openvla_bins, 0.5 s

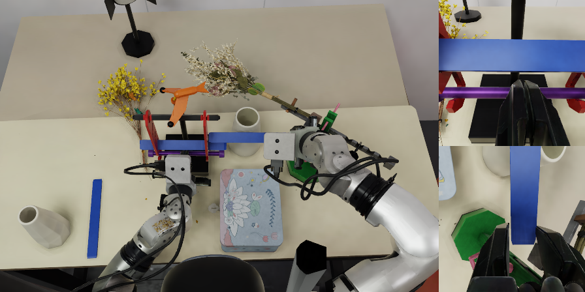R 152 -16 793, -16 -13 98, 1 -99 -13, 22. L -77 16 859, 3 -75 66, 100 1 -3, 0. Camera 864, -1 -46 -89

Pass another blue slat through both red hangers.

120 128 129 128 128 128 0 128 128 128 128 128 128 0
